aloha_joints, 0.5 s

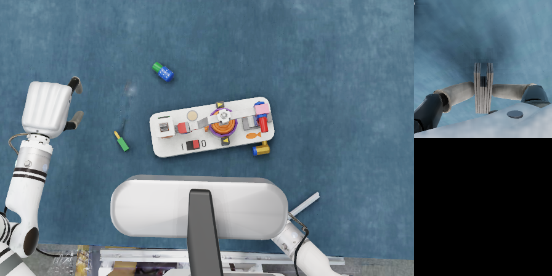R joints 9 -103 6 -107 106 -41 60, 223 -79 28, 23 -13 -97, 49 87 0, 17, tips -1 96 121, -16 112 149, -14 79 81, -30 80 71, -46 83 61. L joints -55 -63 31 -111 50 94 12, 411 317 220, 30 -41 -86, 94 -5 35, 37, tips 0 88 128, 20 122 148, 18 80 82, 34 81 71, 54 79 71. Camera 199 41 1120, 15 0 -99, 1 -100 0
[-0.968, -1.101, 0.544, -1.944, 0.881, 1.634, 0.207, 0.39, 0.000, 0.088, 0.128, 0.020, 0.122, 0.148, 0.018, 0.080, 0.082, 0.034, 0.081, 0.071, 0.054, 0.079, 0.071, 0.149, -1.797, 0.099, -1.867, 1.857, -0.707, 1.044, 0.18, -0.001, 0.096, 0.121, -0.016, 0.112, 0.149, -0.014, 0.079, 0.081, -0.030, 0.080, 0.071, -0.046, 0.083, 0.061]

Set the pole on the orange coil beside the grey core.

[-0.968, -1.101, 0.544, -1.944, 0.881, 1.634, 0.207, 0.45, 0.000, 0.088, 0.127, 0.020, 0.122, 0.148, 0.018, 0.080, 0.082, 0.034, 0.081, 0.071, 0.054, 0.079, 0.071, 0.151, -1.811, 0.099, -1.822, 1.820, -0.706, 1.087, 0.00, -0.001, 0.096, 0.121, -0.016, 0.112, 0.149, -0.014, 0.079, 0.081, -0.030, 0.080, 0.071, -0.046, 0.083, 0.061]
